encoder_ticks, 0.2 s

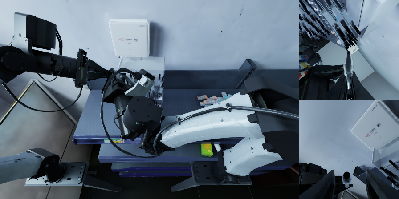R joints 78 95 48 67 59 32, 225 56 309, 94 29 18, 32 -59 -74, 47. L joints -21 65 64 -40 47 -106, 237 91 301, 23 -86 -45, 80 -10 59, 8. Camera -78 -39 576, 61 0 -79, -1 -100 0
2935,3132,2592,2813,2721,2407,47,1814,2792,2778,1593,2579,843,8

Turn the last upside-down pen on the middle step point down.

2935,3132,2592,2813,2721,2407,26,1814,2792,2778,1593,2579,843,3
